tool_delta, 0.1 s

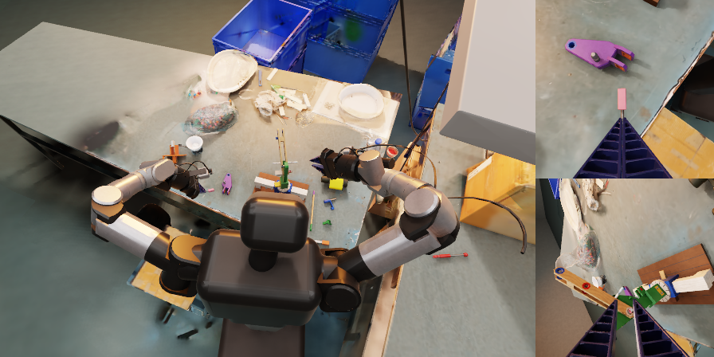R 193 974 618, -50 64 58, 41 77 -50, 21. L -270 1162 582, 48 87 13, 25 0 -97, 3. Camera 1221, 1 87 49, 100 -1 0

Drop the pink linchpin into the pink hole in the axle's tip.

R500500500500500500501 L538492490510513500497
